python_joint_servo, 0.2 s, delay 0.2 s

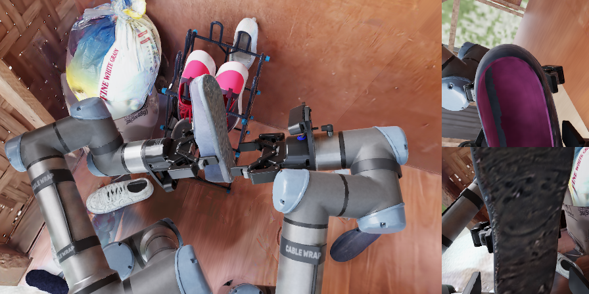R joints -77 -69 -86 -116 154 -58, 271 -36 616, -20 87 -44, 87 -5 -48, 88. L joints -45 -69 -108 -225 38 12, 280 5 627, 24 -88 42, 93 9 -36, 75. Camera 3 -14 1227, 42 2 -91, 28 -95 11
right.servo_j([-1.347, -1.209, -1.498, -2.018, 2.683, -1.018])
right.gripper.move(0.088)
left.servo_j([-0.777, -1.205, -1.886, -3.932, 0.665, 0.210])
left.gripper.move(0.075)

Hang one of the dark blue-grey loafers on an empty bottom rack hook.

right.servo_j([-1.308, -1.183, -1.556, -1.907, 2.686, -0.929])
left.gripper.move(0.036)
